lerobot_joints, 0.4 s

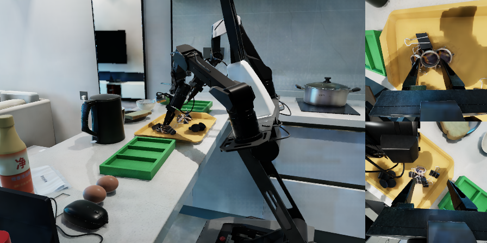R joints 29 107 -35 -36 0 -13, 342 -133 121, 48 38 -79, 62 -79 0, 72. L joints -46 150 -117 51 44 -55, 368 72 33, 31 41 -86, 18 -91 -37, 44. Camera -152 1132 389, 37 -89 -28, -92 -38 0
{"right_j1.pos": 29.0, "right_j2.pos": 107.3, "right_j3.pos": -34.6, "right_j4.pos": -36.5, "right_j5.pos": 0.0, "right_j6.pos": -13.2, "right_grip.pos": 72, "left_j1.pos": -45.9, "left_j2.pos": 149.9, "left_j3.pos": -117.2, "left_j4.pos": 51.2, "left_j5.pos": 43.9, "left_j6.pos": -55.0, "left_grip.pos": 44}

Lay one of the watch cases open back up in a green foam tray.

{"right_j1.pos": 29.0, "right_j2.pos": 107.3, "right_j3.pos": -34.6, "right_j4.pos": -36.5, "right_j5.pos": 0.0, "right_j6.pos": -13.2, "right_grip.pos": 70, "left_j1.pos": -45.8, "left_j2.pos": 149.3, "left_j3.pos": -116.8, "left_j4.pos": 51.2, "left_j5.pos": 43.9, "left_j6.pos": -54.8, "left_grip.pos": 33}
